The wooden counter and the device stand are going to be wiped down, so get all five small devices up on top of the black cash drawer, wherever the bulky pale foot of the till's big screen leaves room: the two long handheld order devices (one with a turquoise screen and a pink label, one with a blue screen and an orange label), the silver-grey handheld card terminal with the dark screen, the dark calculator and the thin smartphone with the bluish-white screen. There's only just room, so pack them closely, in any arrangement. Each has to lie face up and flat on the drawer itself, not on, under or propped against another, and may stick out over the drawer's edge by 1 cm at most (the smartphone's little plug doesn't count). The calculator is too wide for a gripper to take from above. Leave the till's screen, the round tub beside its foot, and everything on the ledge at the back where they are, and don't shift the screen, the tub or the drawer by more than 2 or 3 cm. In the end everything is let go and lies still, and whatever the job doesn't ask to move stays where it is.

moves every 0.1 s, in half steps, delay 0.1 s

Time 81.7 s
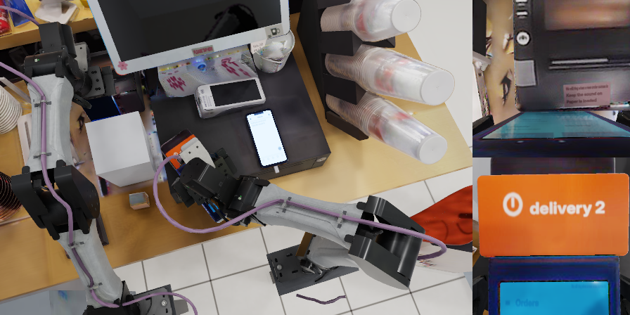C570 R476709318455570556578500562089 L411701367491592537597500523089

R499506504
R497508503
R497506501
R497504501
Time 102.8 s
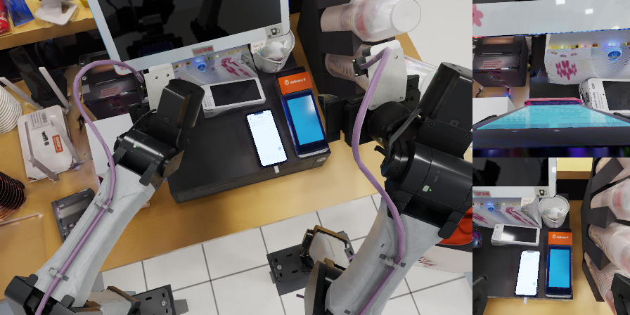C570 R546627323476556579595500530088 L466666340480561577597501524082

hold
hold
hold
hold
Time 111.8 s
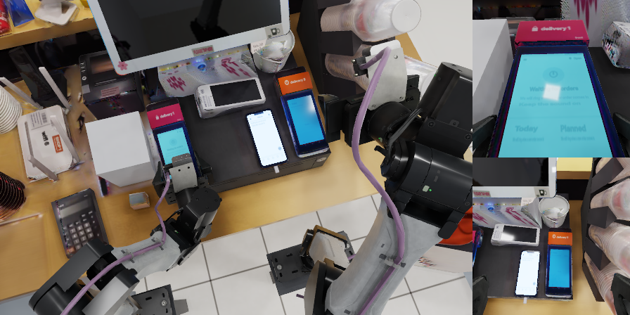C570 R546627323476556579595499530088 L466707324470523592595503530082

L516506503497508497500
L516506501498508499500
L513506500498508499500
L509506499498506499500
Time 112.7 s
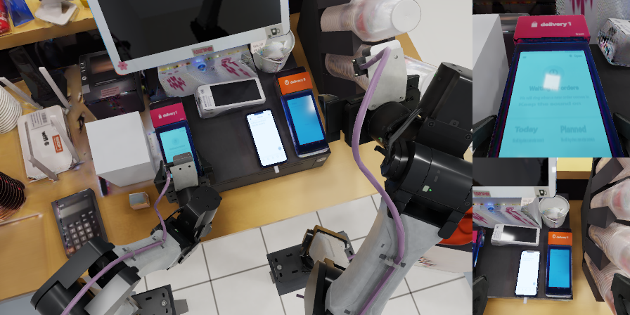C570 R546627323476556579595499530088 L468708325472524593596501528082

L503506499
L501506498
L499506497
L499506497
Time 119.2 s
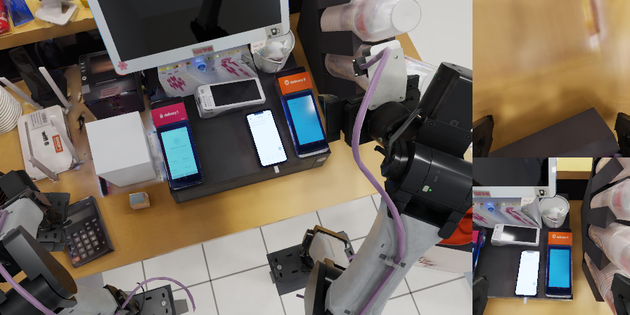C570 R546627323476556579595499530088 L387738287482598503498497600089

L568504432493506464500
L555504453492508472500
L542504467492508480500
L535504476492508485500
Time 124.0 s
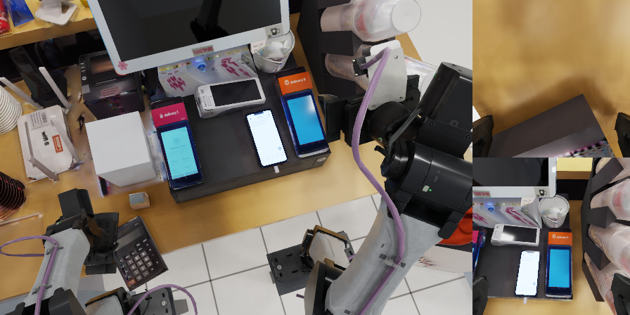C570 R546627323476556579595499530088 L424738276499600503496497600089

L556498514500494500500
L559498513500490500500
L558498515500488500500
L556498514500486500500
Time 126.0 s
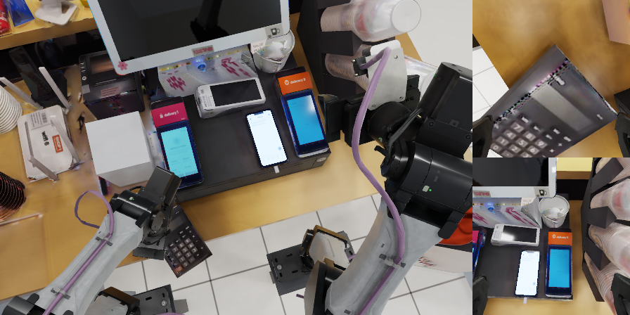C570 R546627323476556579595499530088 L456722283491599504519497598089

L502474442481558559500
L500476448485558560492
L502476450487558559492
L502476454490558558490
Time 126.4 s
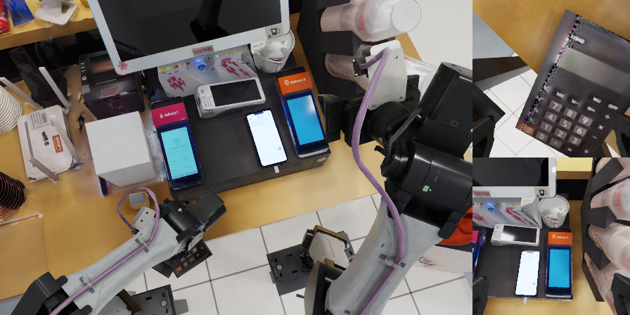C570 R546627323476556579595499530088 L463720273469595503551514585084

L503476457492560558495
L503476459493560559493
L504476461495560559495
L504478463497560560492
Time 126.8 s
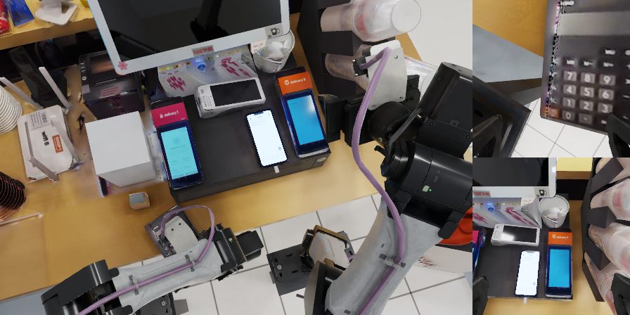C570 R546627323476556579595499530088 L469721265450586513572533561075

L504478468500560559495
L503484472501562561493
L502486475500562563495
L499494483500562565493
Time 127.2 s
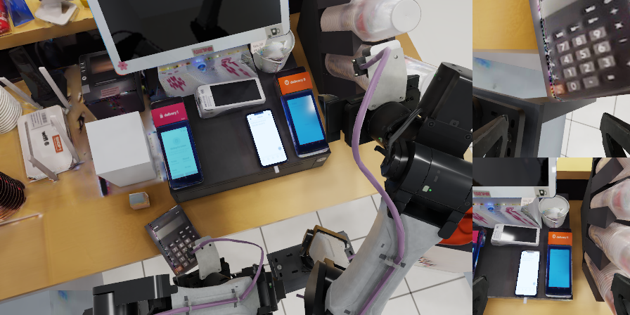C570 R546627323476556579595499530088 L474723257438572531578552535066

L500498487502562566500
L499504496503562568500
L500506500502562570500
L500508506504562573500
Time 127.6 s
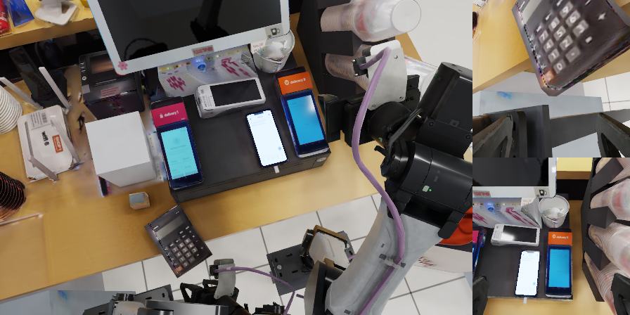C570 R546627323476556579595499530088 L476729252433554551568573511061

L501508509506562573500
L502508513506562573500
L505508518506562573500
L503506528507556570500
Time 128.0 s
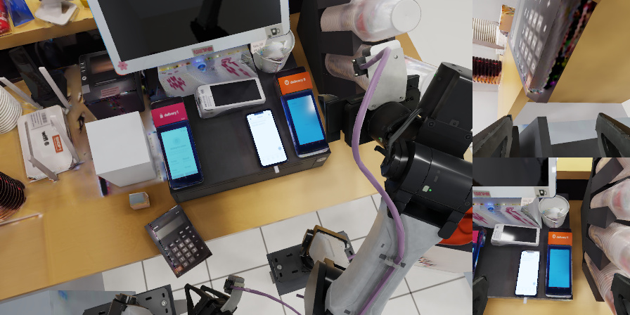C570 R546627323476556579595499530088 L476736251439533572543590495061

L503506535506554565500
L503500537505542554500
L502496534505536544500
L504490527505524531500
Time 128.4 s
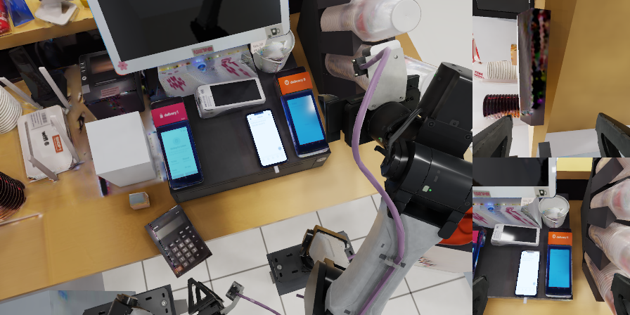C570 R546627323476556579595499530088 L475740255450517585516598490061

L505486518503516522500
L505482512505510516500
L501482509503508516500
L499480508506506515500
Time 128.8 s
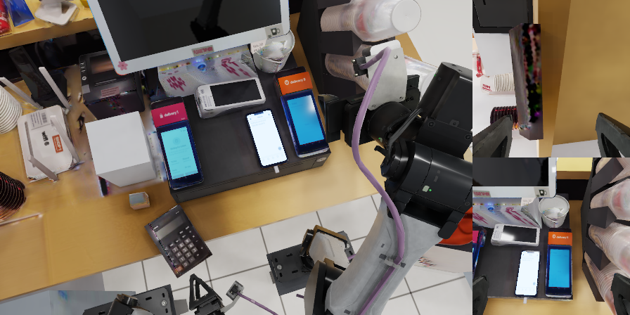C570 R546627323476556579595499530089 L476741257455515588510599489061

L498482508504504514500
L498482506504504514500
L496482505505502512500
L497484503503502509500
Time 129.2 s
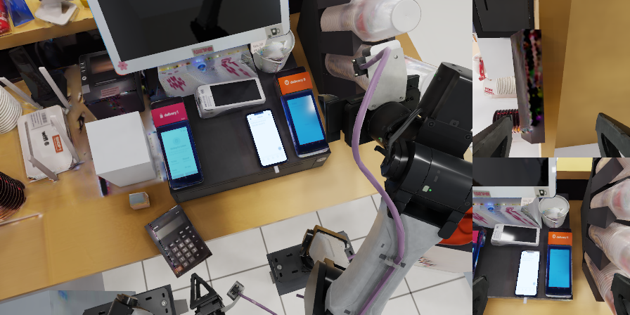C570 R546627323476556579595499530089 L476741257456513589508599489061

L497488501502500507500
L498494499
hold
hold
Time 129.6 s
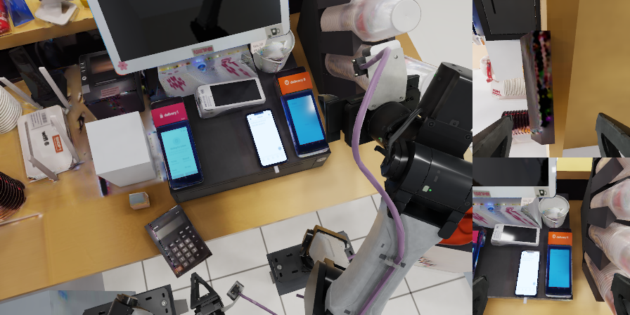C570 R546627323476556579595499530089 L476739257457510590504599490061

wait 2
L498496512
L496488524500502500500
L491490535
L491494541
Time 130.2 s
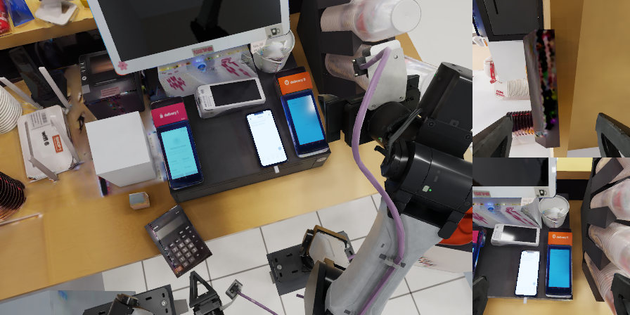C570 R546627323476556579595499530089 L475738259457508590500600491061

L495500541497502489500
L500508540497502484500
L501510536495504482500
L499512535497504482500
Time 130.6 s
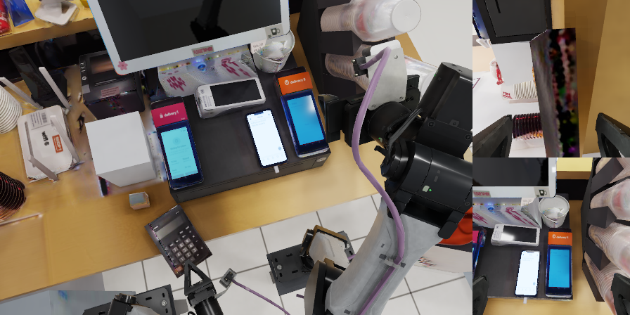C570 R546627323476556579595499530089 L471736266456506590496600492061

L505512525497504482500
L510512514497502482500
L515512505497502482460
L514510502497502482460
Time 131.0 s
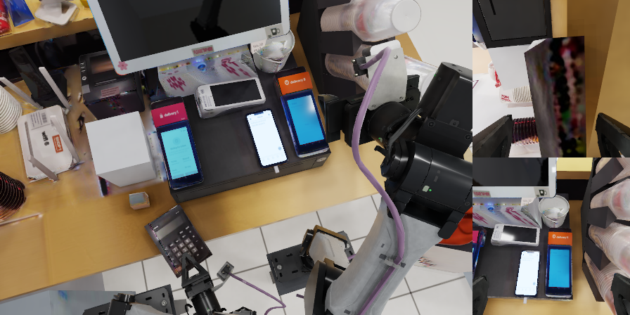C570 R546627323476556579595499530089 L470736269457506590496600491051

L512508502497502482460
L510510501497500482474
L506514500497498484475
L504514499498498487475
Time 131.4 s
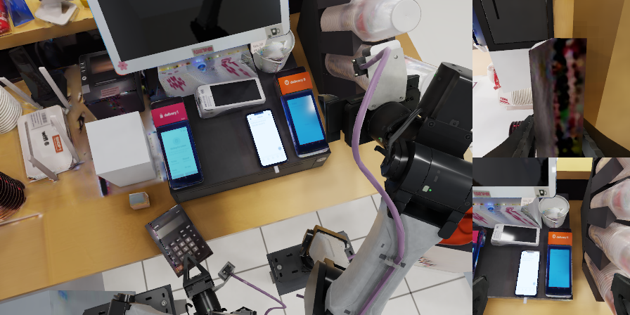C570 R546627323476556579595499530089 L471735269458507591499600491026

L503514499499498491475
L503514499499498491490
L503514499499498491490
L503514499499498491490
L503514499499498491490
L502512501499500491490
L504512501499500491490
L504512501498500493490
L503512499498500493490
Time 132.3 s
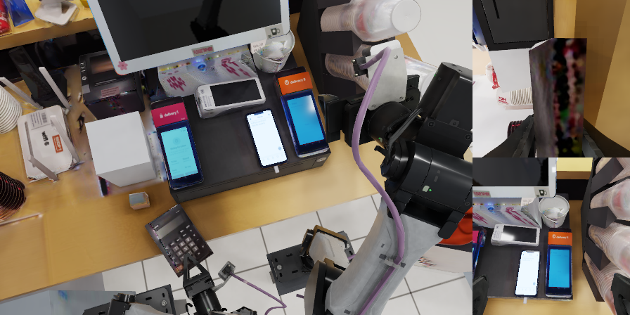C570 R546627323476556579595499530089 L471735269458508591500600491025

L503512499498500493490
L503512499498500493490
L502512501498500493490
L502512501498500493490
L503512499498500493490
L503512499500500494490
L502514501500500494490
L503512499500500494490
L503512499500500494490
L503494497
L504478493
L511454487497502495490
L514432482496504499490
L535414471492514506490
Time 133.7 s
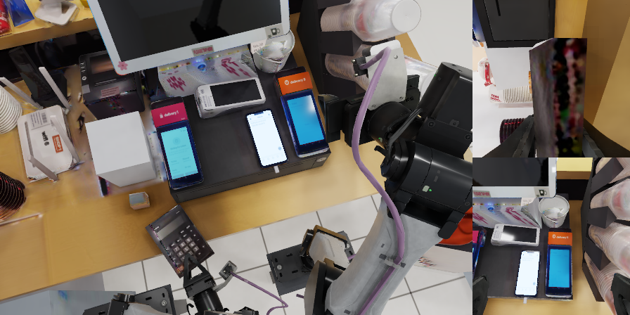C570 R546627323476556579595499530089 L472734269457513589509599490025

L550400462489526515490
L567386463487538521490
L575374470486548529490
L571362494494556538490
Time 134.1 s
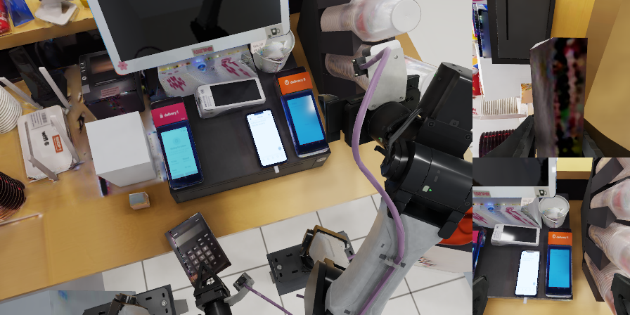C570 R546627323476556579595499530089 L484727262471530591524594476025

L570354512503562543490
L565350534515564545490
L566350543522564541490
L552358559532552538490
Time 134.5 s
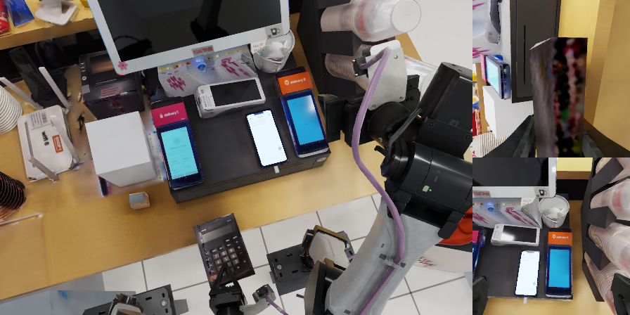C570 R546627323476556579595499530089 L497712261494539592517591462025

L541366568539542536490
L520388576543528535490
L504408579543516535490
L492430571539506534490
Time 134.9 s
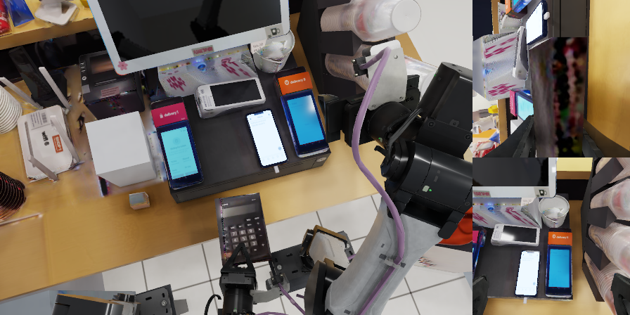C570 R546627323476556579595499530089 L505697271510534593509593465025

L490442562535498528490
L489452553530494524490
L485458552527490519490
L480462555525488514490
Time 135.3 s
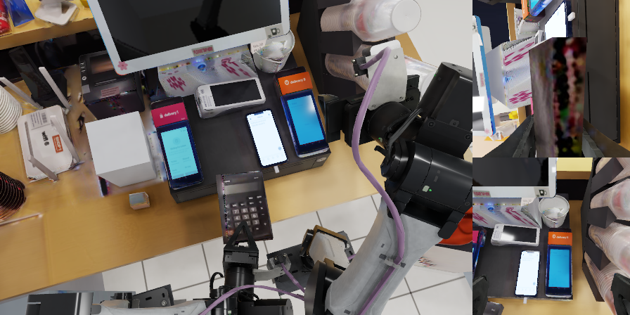C570 R546627323476556579595499530089 L506692281509527596501596472025

L480466555523486512490
L481470557522484511490
L487474559520482509490
L487486565518482508490
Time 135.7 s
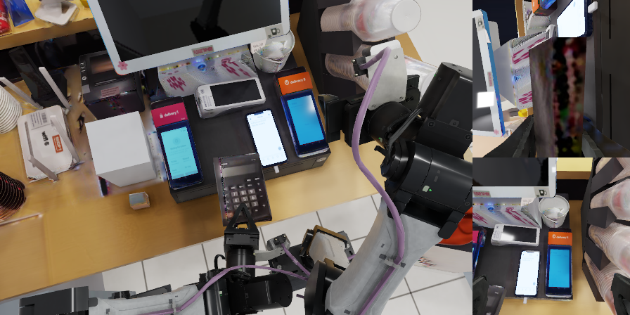C570 R546627323476556579595499530089 L505690291504522598500598478025

L489504568517482507490
L486522569512484508490
L488532570511486506490
L492530556508490501490
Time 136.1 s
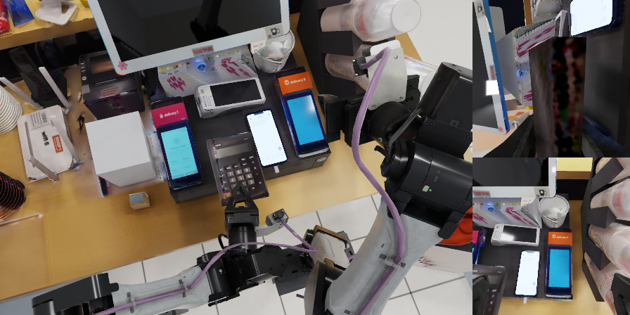C570 R546627323476556579595499530089 L503692303495515599499599485025

L495528542506494500490
L500514521
L500504506
hold
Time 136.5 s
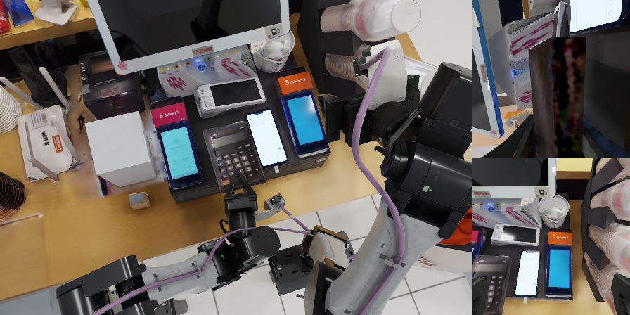C570 R546627323476556579595499530089 L502696310492513599500599487025

L497508497
L495510496
L495512496
L495512496
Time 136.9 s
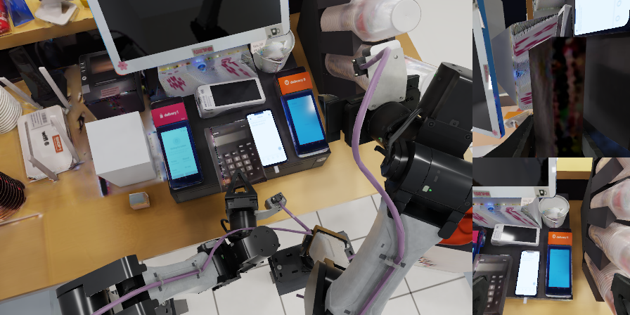C570 R546627323476556579595499530089 L503695310492512599501599488025

L495510496
L497508497
L497504497
L499502497
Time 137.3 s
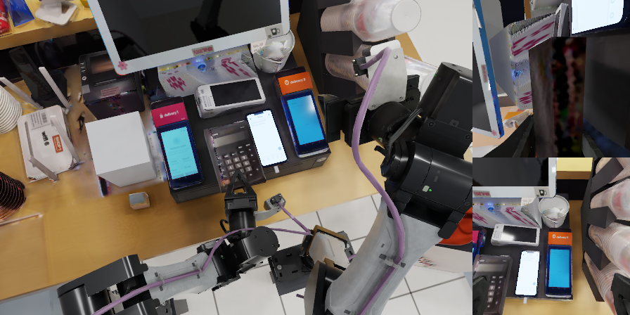C570 R546627323476556579595499530089 L502696310492512599500599488025

hold
hold
hold
hold
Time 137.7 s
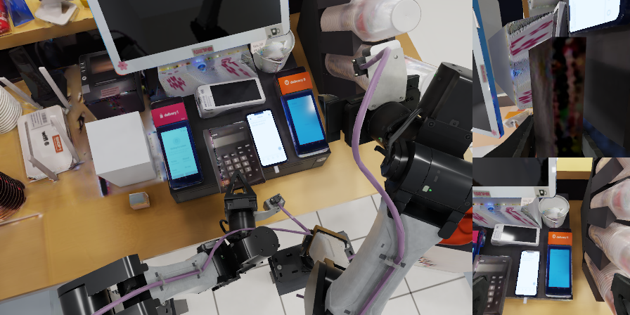C570 R546627323476556579595499530089 L502696310492513599499599487025

hold
hold
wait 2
L497516501503502497490
L493532502504504495490
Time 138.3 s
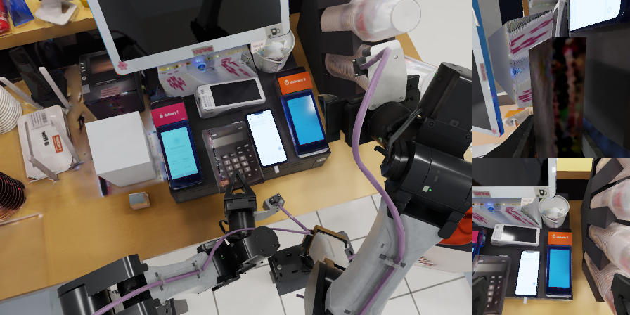C570 R546627323476556579595499530089 L502696310491512599499599488025

L487548502504506493490
L489550503505506491490
L496536507506506487490
L501522509507506485490
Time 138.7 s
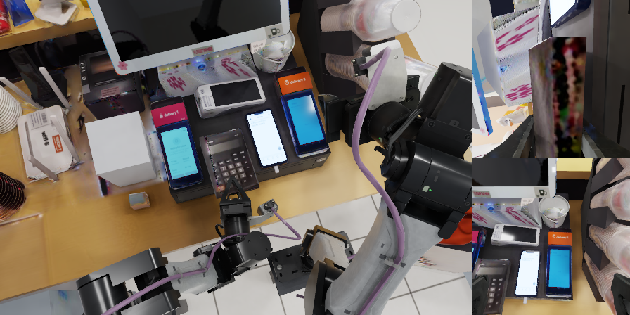C570 R546627323476556579595499530089 L499706309491512599498599488025

L506512508504506487490
L506512506504506489490
L505514504502506494520
L503518503501506496520
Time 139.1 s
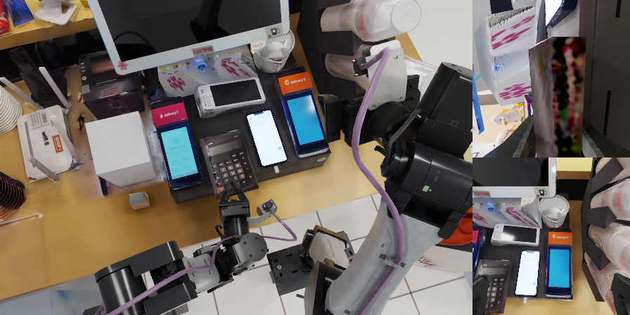C570 R546627323476556579595499530089 L499709310492510599503599490026

L501522503500508500540
L501524503497508501540
L501522503497506503535
L503516503497506503516
